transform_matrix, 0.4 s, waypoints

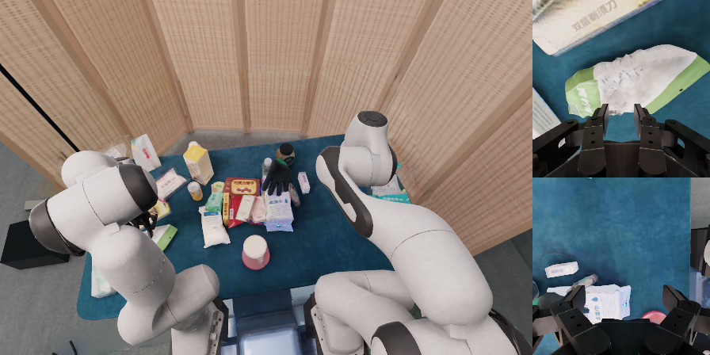R 335 -251 322, 1 2 -100, -100 0 -1, 85. L 300 473 71, -48 -5 -87, 10 -100 0, 30. Camera -126 16 1117, 54 -3 -84, -5 -100 0
right matrix: -0.005 -1.000 0.012 0.335 -1.000 0.005 0.017 -0.251 -0.017 -0.012 -1.000 0.322; gripper: 0.085
left matrix: 0.870 0.099 -0.483 0.300 0.085 -0.995 -0.050 0.473 -0.486 0.002 -0.874 0.071; gripper: 0.030

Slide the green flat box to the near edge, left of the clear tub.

left matrix: 0.870 0.100 -0.483 0.299 0.087 -0.995 -0.050 0.473 -0.486 0.001 -0.874 0.066
